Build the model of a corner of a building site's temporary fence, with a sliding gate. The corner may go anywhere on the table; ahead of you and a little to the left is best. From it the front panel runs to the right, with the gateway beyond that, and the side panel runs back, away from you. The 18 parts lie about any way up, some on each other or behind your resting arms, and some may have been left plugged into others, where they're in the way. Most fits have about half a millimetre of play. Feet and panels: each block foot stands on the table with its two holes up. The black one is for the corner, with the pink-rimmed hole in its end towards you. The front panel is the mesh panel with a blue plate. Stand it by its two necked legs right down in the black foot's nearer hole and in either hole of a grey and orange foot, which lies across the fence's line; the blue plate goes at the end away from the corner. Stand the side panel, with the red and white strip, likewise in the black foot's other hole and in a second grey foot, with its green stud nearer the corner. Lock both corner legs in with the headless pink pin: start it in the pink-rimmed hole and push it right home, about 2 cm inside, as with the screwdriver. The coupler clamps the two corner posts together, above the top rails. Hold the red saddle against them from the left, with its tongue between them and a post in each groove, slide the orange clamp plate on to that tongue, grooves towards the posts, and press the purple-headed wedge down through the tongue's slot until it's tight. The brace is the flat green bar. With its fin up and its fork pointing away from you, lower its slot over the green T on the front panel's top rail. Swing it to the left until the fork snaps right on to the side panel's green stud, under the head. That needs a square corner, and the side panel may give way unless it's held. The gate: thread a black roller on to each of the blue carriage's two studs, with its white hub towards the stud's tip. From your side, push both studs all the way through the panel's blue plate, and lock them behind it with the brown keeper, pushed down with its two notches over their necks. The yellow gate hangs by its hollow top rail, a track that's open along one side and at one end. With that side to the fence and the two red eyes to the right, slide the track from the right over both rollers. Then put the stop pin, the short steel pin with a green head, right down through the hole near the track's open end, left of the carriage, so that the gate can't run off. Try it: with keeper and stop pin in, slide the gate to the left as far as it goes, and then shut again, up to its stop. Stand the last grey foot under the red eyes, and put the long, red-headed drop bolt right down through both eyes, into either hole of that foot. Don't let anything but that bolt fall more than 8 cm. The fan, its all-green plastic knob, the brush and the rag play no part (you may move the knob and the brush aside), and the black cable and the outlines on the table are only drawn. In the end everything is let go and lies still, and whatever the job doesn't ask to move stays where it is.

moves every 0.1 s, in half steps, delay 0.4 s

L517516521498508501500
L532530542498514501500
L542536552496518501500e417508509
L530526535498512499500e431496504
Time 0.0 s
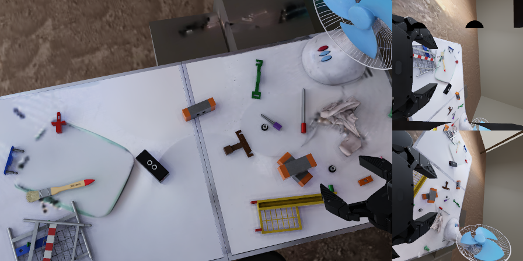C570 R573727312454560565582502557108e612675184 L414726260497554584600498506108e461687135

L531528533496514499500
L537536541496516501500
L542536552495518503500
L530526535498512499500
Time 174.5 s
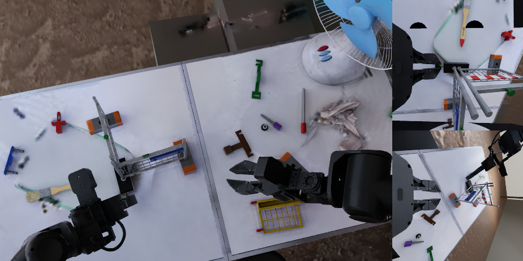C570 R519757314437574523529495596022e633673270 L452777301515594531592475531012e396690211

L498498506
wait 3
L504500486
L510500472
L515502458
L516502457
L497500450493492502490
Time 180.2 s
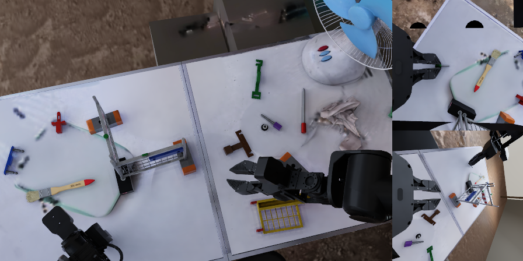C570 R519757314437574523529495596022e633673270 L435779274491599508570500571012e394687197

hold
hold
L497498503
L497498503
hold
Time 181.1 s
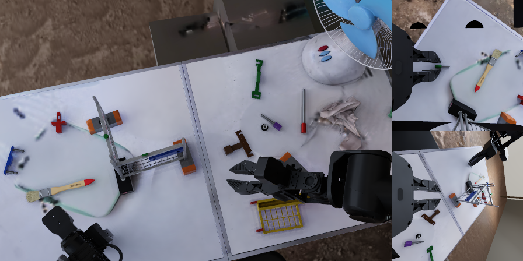C570 R519757314437574523529495596022e633673270 L435779274492599508570500571022e394687197

hold
R521508522496508493511 L502482499
R541514542491514485511 L503464497
R550512563492516483509 L502454501
R547510564492516483500 L497458497504502501500
R547510564490516483500 L494462492506506502500
R543508563491516485500 L491466487506506502500
R545508566491516485500 L481478476510512503500
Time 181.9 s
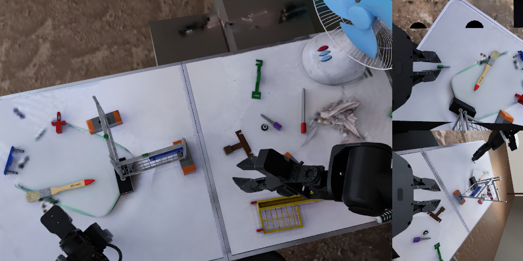C570 R525760318444580522534498594031e632673271 L435775273492599507570501571022e393685197

R546510562490516483500 L471488468514516504500
R546508562490516485500 L465494460513518506500
R544510559491516485500 L470494457513518506500
R546512560490516483500e461526529 L468494456513518506500
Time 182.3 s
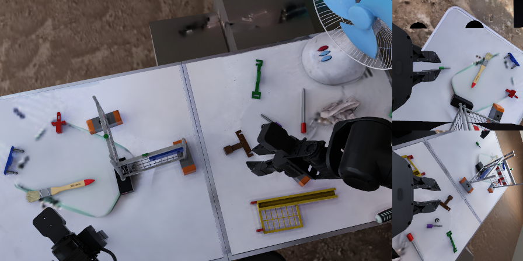C570 R535763329457588521544500590033e629676275 L433768272491599512573498568022e390679193

R540512554490514485500e460522533 L471496459511516505500
R521504539496508493500 L481500470505510503500
R521504530496508493500 L486500474506508502500
R522508525494508492500 L487498478508508502500
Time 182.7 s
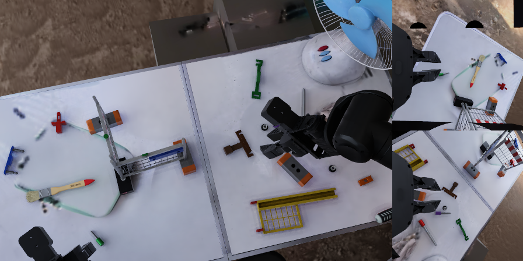C570 R546766340470594518554501584033e623680280 L426765266489596525581494558022e387664186

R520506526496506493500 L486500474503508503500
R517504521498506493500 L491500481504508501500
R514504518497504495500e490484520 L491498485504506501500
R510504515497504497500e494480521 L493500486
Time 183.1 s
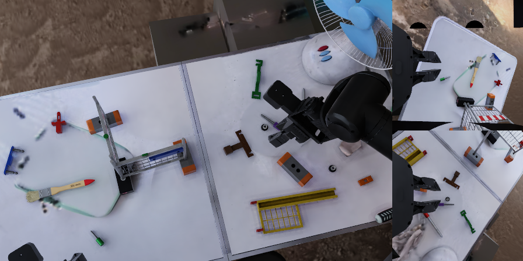C570 R551768347478597515560501580033e617683284 L421764262489594532586493551022e386654182

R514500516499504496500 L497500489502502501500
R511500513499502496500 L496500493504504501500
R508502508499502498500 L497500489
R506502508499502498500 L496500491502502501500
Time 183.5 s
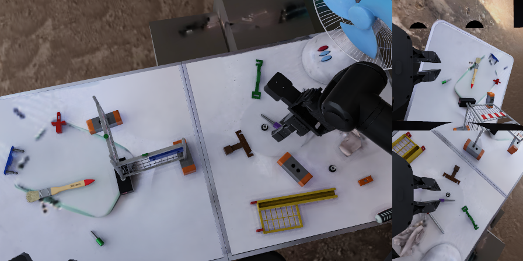C570 R554769350482598513563501578033e614682288 L419764259489593536588493547022e386648181

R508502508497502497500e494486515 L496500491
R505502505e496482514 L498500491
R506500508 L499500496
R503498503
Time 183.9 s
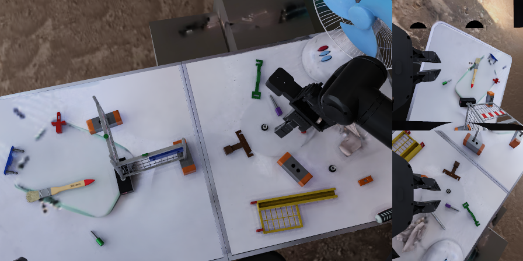C570 R556770353485598512564500577033e613681290 L417764258489592538589492545022e386646180

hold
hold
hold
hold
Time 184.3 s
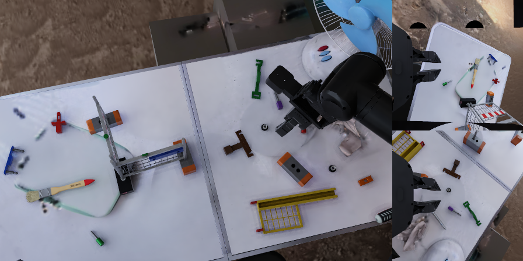C570 R557770353486598511564501576033e612679292 L417764257489592538589493544022e386645180

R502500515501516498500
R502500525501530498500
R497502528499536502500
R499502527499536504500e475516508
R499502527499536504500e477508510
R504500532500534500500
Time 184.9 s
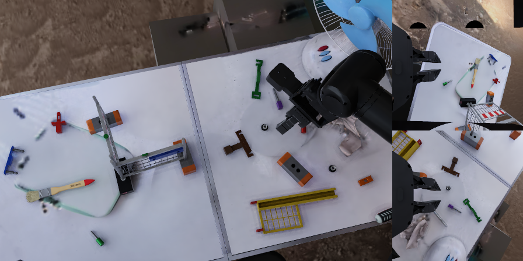C570 R558770356488599513570499572033e611680292 L417764257489592538589492544022e386645180

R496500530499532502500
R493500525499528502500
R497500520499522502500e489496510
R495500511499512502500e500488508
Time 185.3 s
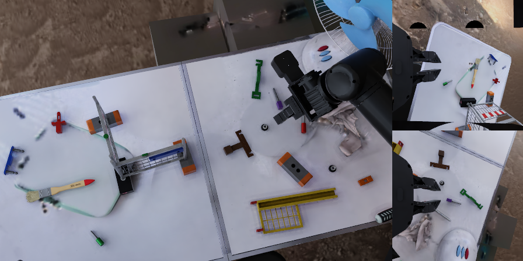C570 R558770361491598515585499552033e606684293 L417764257489592538589492544022e386645180

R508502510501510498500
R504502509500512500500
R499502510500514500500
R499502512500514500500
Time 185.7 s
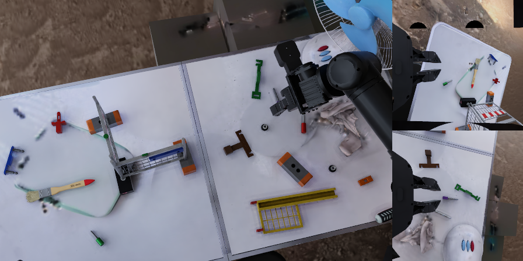C570 R557770366493598516593501536033e601686295 L417764257489592538589492544022e386645180

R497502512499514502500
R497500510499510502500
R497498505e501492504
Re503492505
